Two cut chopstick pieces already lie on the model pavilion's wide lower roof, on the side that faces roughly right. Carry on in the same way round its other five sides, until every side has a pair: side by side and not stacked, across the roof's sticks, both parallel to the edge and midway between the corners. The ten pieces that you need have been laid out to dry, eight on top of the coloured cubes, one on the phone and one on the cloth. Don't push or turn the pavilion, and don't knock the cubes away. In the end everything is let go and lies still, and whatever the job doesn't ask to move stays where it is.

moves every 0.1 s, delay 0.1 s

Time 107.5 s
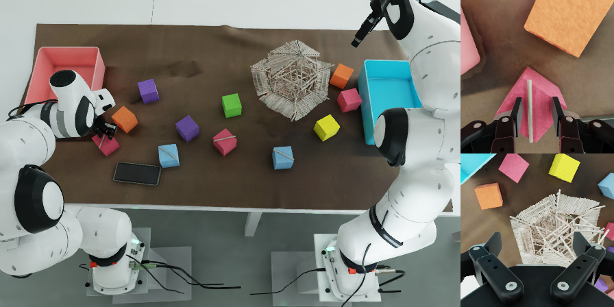C567 R601717435477597491439479424088e602659324 L387782387502600500597498476036e393653288

L497500505
L498500503
hold
hold
L501500498
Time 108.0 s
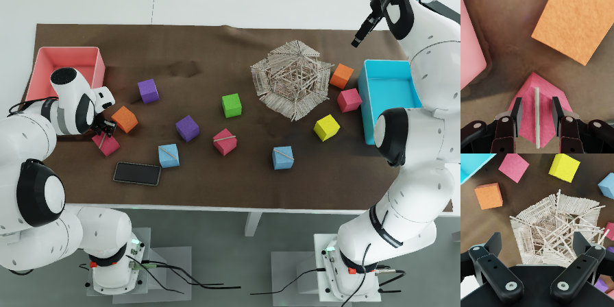C567 R601717435477597491439479424088e602659324 L386783389500600500597500476036e394653290

L501500498
L501500498
L501500498
L501500498
L501500498
L501500498
L501502498
L501504498
L501504498500500500464
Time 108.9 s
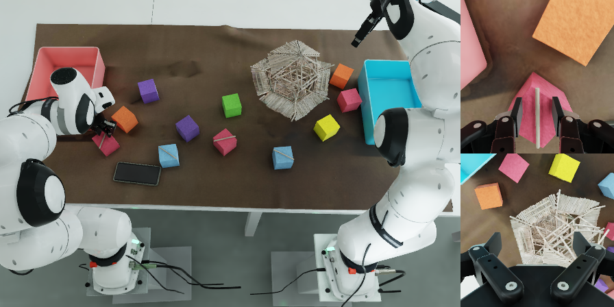C567 R601717435477597491439479424088e602659324 L386783389500600500597500477036e394653290

L501504498500500500464
L501504497500500500466
L503505495499500500483
L504496495
L505487496499501500500
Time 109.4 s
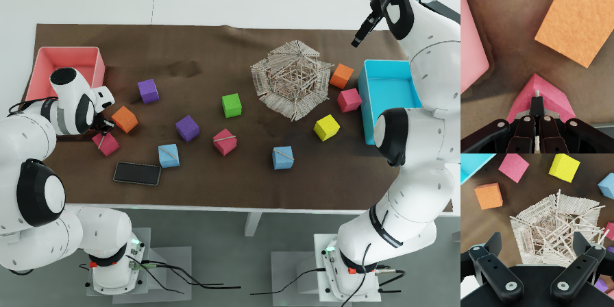C567 R601717435477597491439479424088e602659324 L386782390500600501597500477003e394653290

L515478497500505499500
L526469498501508498500
L539466501502512498497
L548466503504515497497
L554469504504517496497
